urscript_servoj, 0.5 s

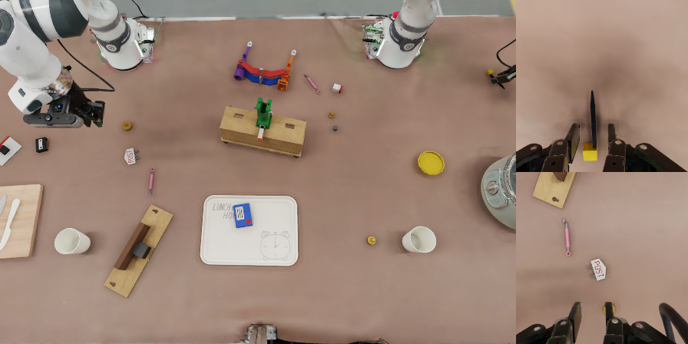R joints 35 -22 -24 -141 -10 122 18, 429 -456 263, 0 0 -100, 1 -100 0, 26. L joints 13 20 49 -145 -14 142 39, 117 885 18, -25 -18 -95, 59 -81 0, 30. Camera 852 20 1050, -33 -2 -94, -1 100 -2
servoj([0.6048, -0.3771, -0.4261, -2.4573, -0.1741, 2.1208, 0.3165]) # right
rq_move(177) # right
servoj([0.2260, 0.3519, 0.8540, -2.5366, -0.2377, 2.4853, 0.6835]) # left
rq_move(163) # left

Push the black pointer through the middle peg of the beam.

rq_move(176) # right
servoj([0.2279, 0.3575, 0.8513, -2.5382, -0.2438, 2.4895, 0.6871]) # left
rq_move(255) # left
